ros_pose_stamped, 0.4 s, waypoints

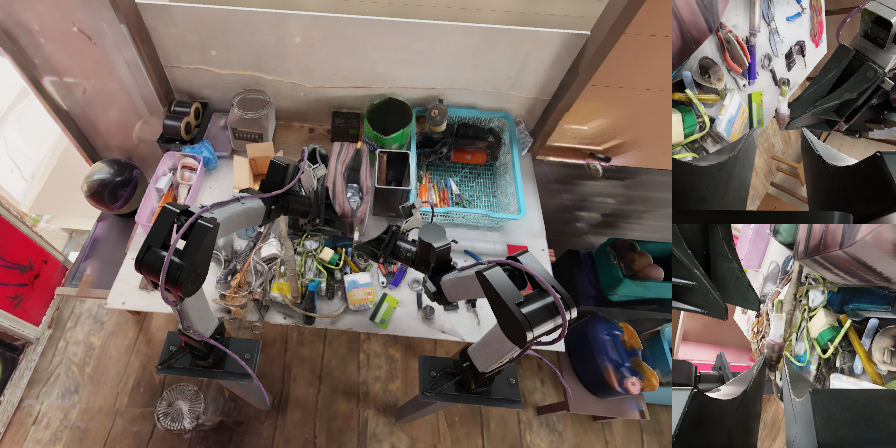R 267 -28 165, 50 83 -25, 34 -45 -83, 14. L 300 31 190, 16 -87 -46, -22 -49 84, 38. Camera -179 7 1031, 50 3 -86, 9 -100 2
right_pose: {position: {x: 0.2675, y: -0.0275, z: 0.1650}, orientation: {x: -0.789, y: -0.006, z: -0.318, w: 0.525}}
right_gripper: {position: 0.0138}
left_pose: {position: {x: 0.3004, y: 0.0313, z: 0.1902}, orientation: {x: 0.853, y: -0.055, z: 0.126, w: 0.503}}
left_gripper: {position: 0.0376}

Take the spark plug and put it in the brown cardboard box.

right_pose: {position: {x: 0.2581, y: -0.0309, z: 0.1595}, orientation: {x: -0.794, y: 0.011, z: -0.292, w: 0.534}}
right_gripper: {position: 0.0000}
left_pose: {position: {x: 0.2936, y: 0.0296, z: 0.1833}, orientation: {x: 0.855, y: -0.050, z: 0.109, w: 0.505}}
left_gripper: {position: 0.0375}
